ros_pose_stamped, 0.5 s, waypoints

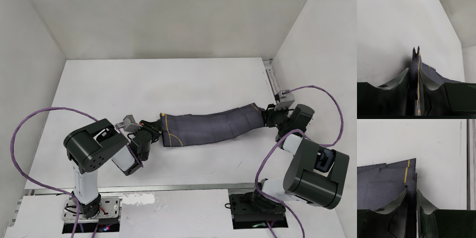R 354 -394 101, 91 14 -38, 15 -99 -1, 12. L 339 73 54, 97 -13 -22, 10 -59 80, 12. Camera -107 2 856, 50 -3 -87, -3 -100 1
right_pose: {position: {x: 0.3543, y: -0.3943, z: 0.1014}, orientation: {x: -0.828, y: -0.062, z: -0.555, w: 0.045}}
right_gripper: {position: 0.0118}
left_pose: {position: {x: 0.3393, y: 0.0734, z: 0.0536}, orientation: {x: 0.714, y: 0.315, z: 0.534, w: 0.325}}
left_gripper: {position: 0.0116}

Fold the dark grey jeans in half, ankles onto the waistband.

right_pose: {position: {x: 0.3524, y: -0.3940, z: 0.0975}, orientation: {x: -0.831, y: -0.060, z: -0.551, w: 0.046}}
right_gripper: {position: 0.0000}
left_pose: {position: {x: 0.3392, y: 0.0735, z: 0.0535}, orientation: {x: 0.714, y: 0.315, z: 0.534, w: 0.325}}
left_gripper: {position: 0.0000}
